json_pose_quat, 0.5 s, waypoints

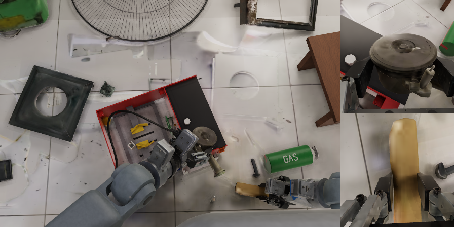R 201 -214 28, 10 50 -86, 98 -19 1, 29. L 337 -35 180, 49 -61 -62, -67 -72 17, 68. Camera 105 62 1183, 30 -1 -96, -2 -100 0
{"right": {"position": [0.201, -0.214, 0.028], "rotation": [0.167, -0.742, -0.615, -0.206], "gripper": 0.029}, "left": {"position": [0.337, -0.035, 0.180], "rotation": [0.227, 0.851, -0.298, 0.369], "gripper": 0.068}}

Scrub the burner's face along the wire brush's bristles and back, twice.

{"right": {"position": [0.200, -0.213, 0.027], "rotation": [0.165, -0.741, -0.619, -0.203], "gripper": 0.046}, "left": {"gripper": 0.027}}
